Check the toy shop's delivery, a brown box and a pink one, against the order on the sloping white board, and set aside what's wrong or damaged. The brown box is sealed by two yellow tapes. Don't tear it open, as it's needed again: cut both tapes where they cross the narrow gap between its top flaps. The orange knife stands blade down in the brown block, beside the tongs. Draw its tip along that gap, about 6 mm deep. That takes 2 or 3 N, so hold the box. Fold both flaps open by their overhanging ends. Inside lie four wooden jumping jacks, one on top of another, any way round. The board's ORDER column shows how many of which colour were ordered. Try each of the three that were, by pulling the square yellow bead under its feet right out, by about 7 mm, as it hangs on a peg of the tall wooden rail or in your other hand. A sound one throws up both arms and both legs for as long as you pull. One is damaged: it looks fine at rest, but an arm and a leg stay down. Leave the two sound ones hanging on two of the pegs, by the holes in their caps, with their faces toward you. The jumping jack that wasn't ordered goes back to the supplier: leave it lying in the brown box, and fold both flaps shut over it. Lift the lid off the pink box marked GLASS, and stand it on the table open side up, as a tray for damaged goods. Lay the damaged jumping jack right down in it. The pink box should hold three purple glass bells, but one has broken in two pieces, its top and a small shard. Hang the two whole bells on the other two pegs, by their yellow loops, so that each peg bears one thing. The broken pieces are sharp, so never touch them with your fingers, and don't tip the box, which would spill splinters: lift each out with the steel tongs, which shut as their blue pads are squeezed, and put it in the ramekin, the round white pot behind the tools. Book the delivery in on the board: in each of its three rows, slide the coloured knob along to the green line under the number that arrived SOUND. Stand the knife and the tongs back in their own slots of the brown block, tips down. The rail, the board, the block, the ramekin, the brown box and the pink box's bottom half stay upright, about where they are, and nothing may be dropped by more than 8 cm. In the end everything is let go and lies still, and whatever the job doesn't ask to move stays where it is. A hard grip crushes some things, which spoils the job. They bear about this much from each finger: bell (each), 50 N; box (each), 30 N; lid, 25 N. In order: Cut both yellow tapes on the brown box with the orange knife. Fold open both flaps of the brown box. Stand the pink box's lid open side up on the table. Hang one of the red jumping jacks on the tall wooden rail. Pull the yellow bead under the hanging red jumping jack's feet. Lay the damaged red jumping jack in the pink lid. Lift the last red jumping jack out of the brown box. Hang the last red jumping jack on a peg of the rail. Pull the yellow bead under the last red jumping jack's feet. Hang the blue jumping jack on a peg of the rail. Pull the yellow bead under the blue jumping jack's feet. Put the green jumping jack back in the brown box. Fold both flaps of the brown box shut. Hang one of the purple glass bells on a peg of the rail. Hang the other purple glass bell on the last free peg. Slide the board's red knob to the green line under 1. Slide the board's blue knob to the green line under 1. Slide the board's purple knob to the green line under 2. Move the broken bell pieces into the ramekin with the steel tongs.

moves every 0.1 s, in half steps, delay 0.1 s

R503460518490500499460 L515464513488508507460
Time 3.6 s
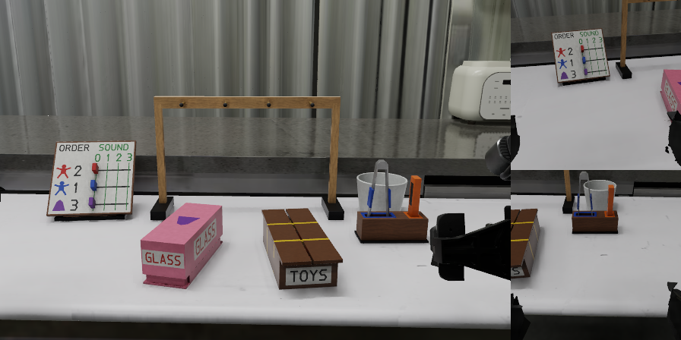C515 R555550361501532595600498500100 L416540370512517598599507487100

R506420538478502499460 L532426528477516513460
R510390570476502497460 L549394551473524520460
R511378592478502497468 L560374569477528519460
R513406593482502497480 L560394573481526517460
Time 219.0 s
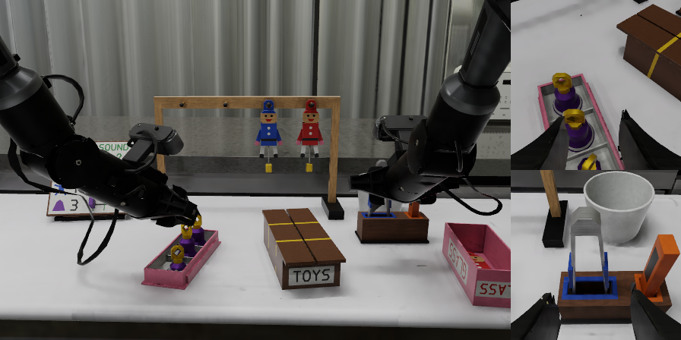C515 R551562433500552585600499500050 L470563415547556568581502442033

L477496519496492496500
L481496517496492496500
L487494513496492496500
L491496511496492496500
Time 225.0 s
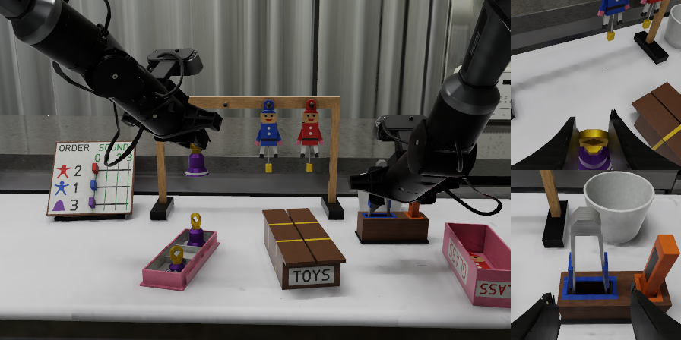C515 R551562433500552585600499500050 L475537432536557574590498457019

L529466558506472508500
L526466567510466505500
L522466573512460505500
L512468575518454503500
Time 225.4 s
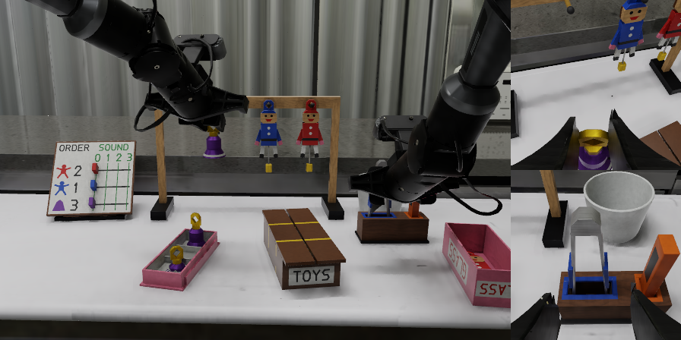C515 R551562433500552585600499500050 L482533442522554581597499474019

L504468574522452503500
L492470573520460503500
L484468567518470505500
L477466557516478505500
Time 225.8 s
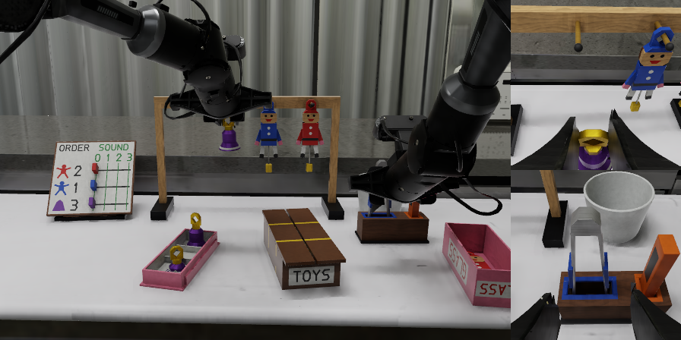C515 R551562433500552585600499500050 L486533452508550586600497492019

L474464545516484507500
L472462540515486509500
L470462534513490509500
L472460530511492511500
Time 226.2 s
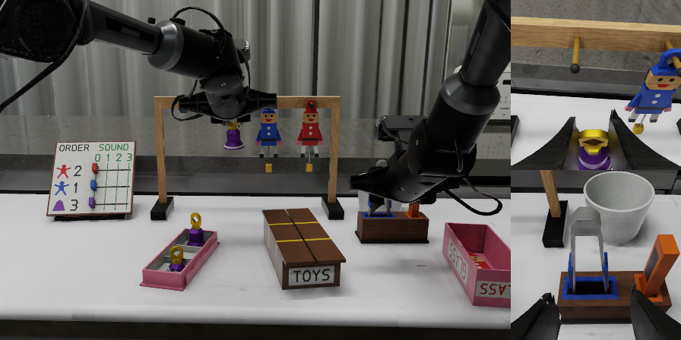C515 R551562433500552585600499500050 L487534459504547588600496498019

L471460524511494511500
L473460524509494510500
L473460522509494510500
L475460521509494510500
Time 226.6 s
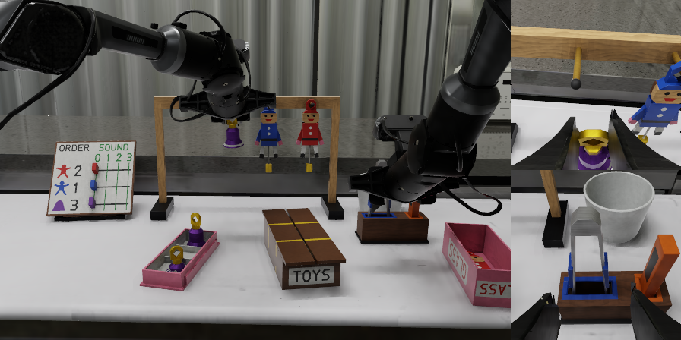C515 R551562433500552585600499500050 L486534463504547588600495498019

L473460516511494511500
L474460509511494511500
L476458505511494509500
L476456505511494509500
